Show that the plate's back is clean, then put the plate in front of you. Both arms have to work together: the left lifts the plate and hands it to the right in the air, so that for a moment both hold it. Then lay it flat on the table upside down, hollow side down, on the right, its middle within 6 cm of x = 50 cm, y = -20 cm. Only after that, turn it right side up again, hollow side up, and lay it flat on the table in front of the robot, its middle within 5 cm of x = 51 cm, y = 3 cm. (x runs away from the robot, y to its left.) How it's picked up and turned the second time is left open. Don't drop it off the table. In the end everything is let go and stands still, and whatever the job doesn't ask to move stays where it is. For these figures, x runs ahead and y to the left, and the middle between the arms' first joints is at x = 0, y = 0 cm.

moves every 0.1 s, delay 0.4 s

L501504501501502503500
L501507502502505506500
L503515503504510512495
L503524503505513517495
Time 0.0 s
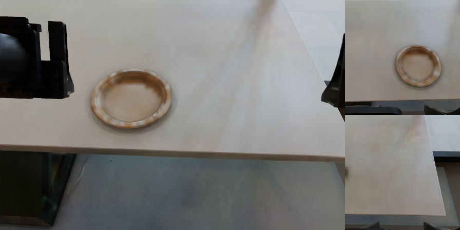C552 R570575321502566575600500498073 L447575326504565576600500495072

L503529503505515520493
L502528506506515522500
L500524508508515523495
L500522509509516524500
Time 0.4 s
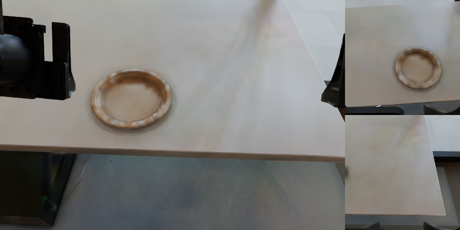C552 R570575321502566575600500498073 L449577327506561579599507487064

L500521509509516524494
L500520510510516524500
L501520510510516523494
L501521509510516523500
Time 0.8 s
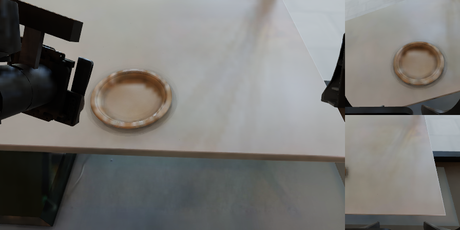C552 R570575321502566575600500498073 L451587328508558581591529470059

L501520509510516523500
L502520509510517524500
L502520509509517524493
L504523509509517524493
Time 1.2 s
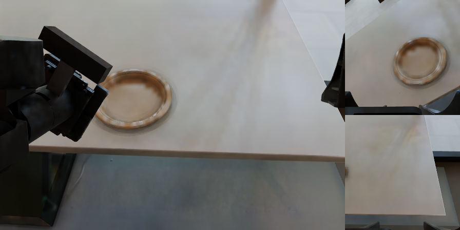C552 R570575321502566575600500498073 L452594329510554584579547460054

L505526508508518523494
L506528507508518523500
L507526506508518523494
L507524507508519523500
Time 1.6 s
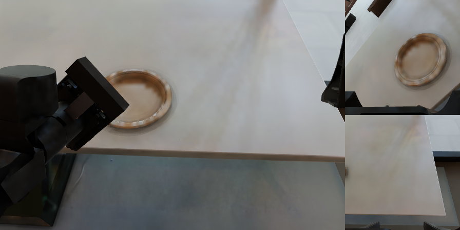C552 R570575321502566575600500498073 L452599332513548587560566455042

L508522507509519523500
L508522507509519523500
L508523506509519523492
L507522505509519522492
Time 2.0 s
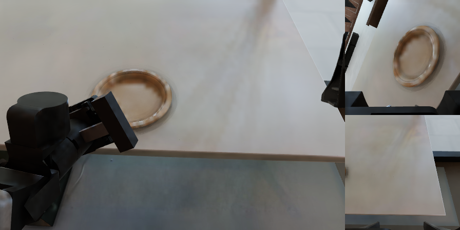C552 R570575321502566575600500498073 L453608333517546587536579451040

L507519505509517520500
L506515505508514516500
L504512504507511513500
L503509502506509510500
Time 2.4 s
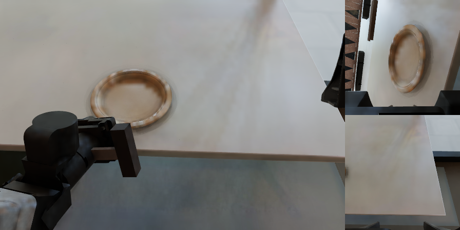C552 R570575321502566575600500498073 L456615335524545586509587452028

L502510501503506507500
L501512500501504505500
L501514500500503504500
L501516500499502503500
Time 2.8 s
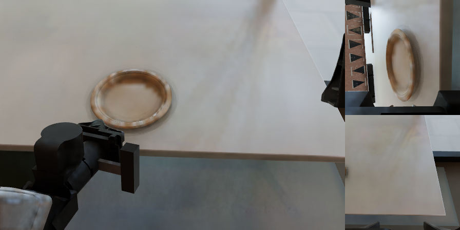C552 R570575321502566575600500498073 L457619338529541586491591459031

L500514499
L500510499
L500506499
L500506498
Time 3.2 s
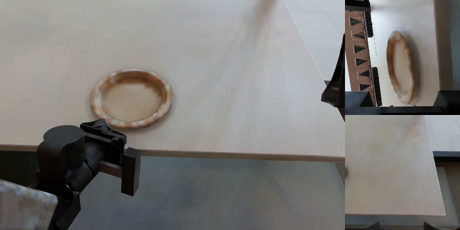C552 R570575321502566575600500498073 L458621339530541586488591461031

L500507498
L500508497
L500508497
L500506497
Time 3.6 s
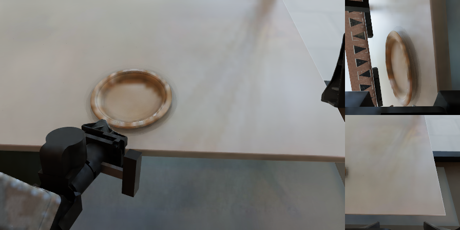C552 R570575321502566575600500498073 L458622339530541586487591461031

L500504498
L499502498
L499502498
L499502498
